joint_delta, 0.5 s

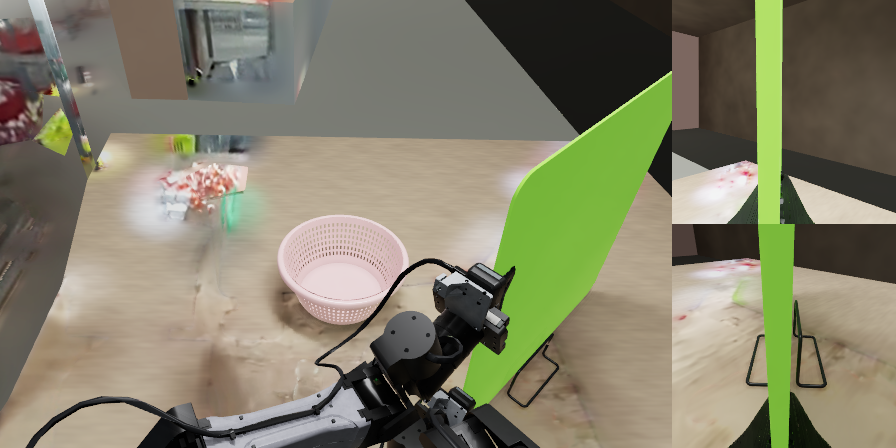R joints 22 97 11 77 71 8, 296 -284 128, 66 -75 -4, -75 -66 2, 4. L joints -64 108 91 39 -14 5, 291 -267 453, 61 -71 36, -76 -65 1, 4. Camera -156 -4 906, 77 -6 -64, -4 -100 4

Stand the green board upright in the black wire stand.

R498503507485502507496 L503517502528501502496
